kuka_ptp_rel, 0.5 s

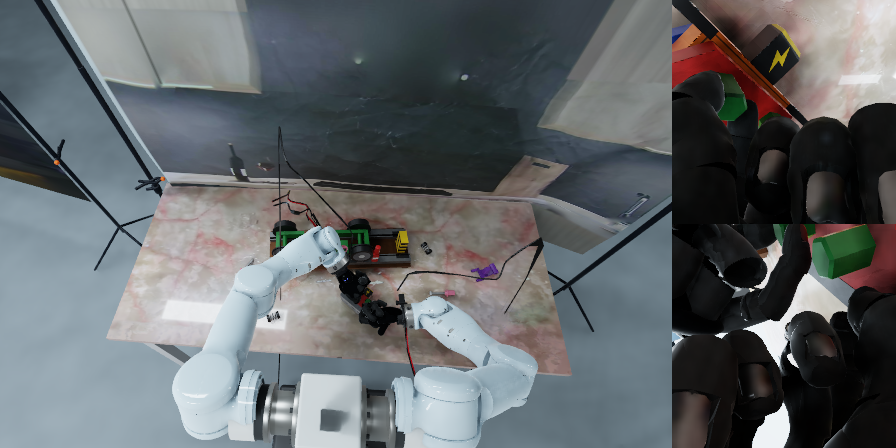R joints -59 -41 17 -74 -121 16 -66, 334 -95 42, 38 48 -79, 23 -88 -42, 0, tips -11 -137 199, 4 -142 175, -6 -127 125, 12 -123 117, 18 -112 91. L joints 24 -89 9 -34 128 -24 79, 406 -65 54, 0 -1 -100, -60 -80 1, 14, tips -1 134 207, 11 146 193, 4 121 123, 13 120 110, 29 119 94. Camera -91 -23 1274, 54 3 -84, 5 -100 0

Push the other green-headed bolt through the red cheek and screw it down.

L: PTP_REL {A1 -0.23, A2 -0.31, A3 0.61, A4 -0.09, A5 -0.07, A6 -0.04, A7 -0.25}
L: GRIP(0.0)
